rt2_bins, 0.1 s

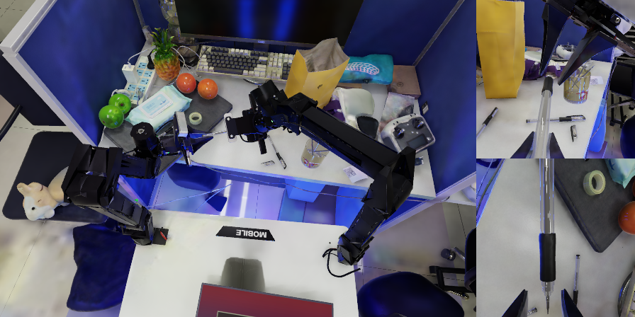R 308 28 187, 31 48 -82, 83 29 48, 22. L 276 136 178, 33 -94 0, -94 -33 2, 8. Camera -176 14 894, 47 3 -88, 9 -100 1

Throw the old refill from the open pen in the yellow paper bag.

0 128 128 128 128 128 128 191 128 128 128 128 128 128 255
